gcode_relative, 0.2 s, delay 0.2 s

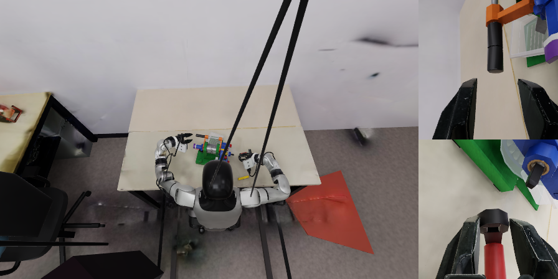R 281 -149 76, 30 69 -66, 69 31 65, 24. L 367 151 172, 49 -80 -35, -49 8 -87, 32. Camera -179 24 1119, 49 2 -87, 1 -100 -1

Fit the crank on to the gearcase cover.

T1 G91 G1 X0.0 Y6.9 Z3.9 A6.6 B3.1 C-4.0 S0.0
T2 G91 G1 X0.0 Y0.0 Z0.0 A0.0 B0.0 C0.0 S31.7
